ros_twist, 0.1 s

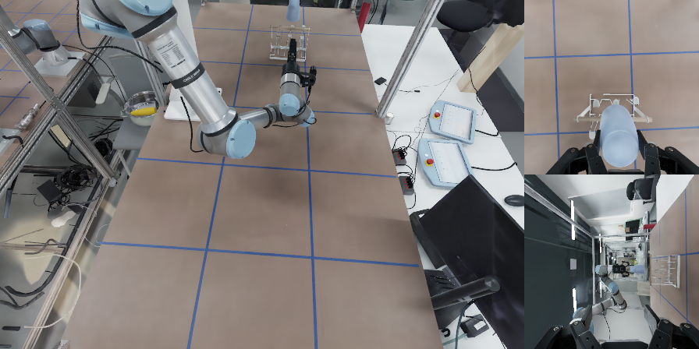R 481 -46 371, 2 98 18, 0 18 -98, 88. L 503 537 301, 1 1 -100, 100 -4 1, 62. Camera 412 -1135 1005, -2 57 -82, 100 6 1

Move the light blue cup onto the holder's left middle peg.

right_twist: {linear: {x: 0.000, y: 0.000, z: 0.000}, angular: {x: 0.00, y: 0.00, z: 0.00}}
right_gripper: {position: 0.088}
left_twist: {linear: {x: 0.000, y: 0.014, z: -0.058}, angular: {x: 0.00, y: 0.00, z: 0.00}}
left_gripper: {position: 0.021}
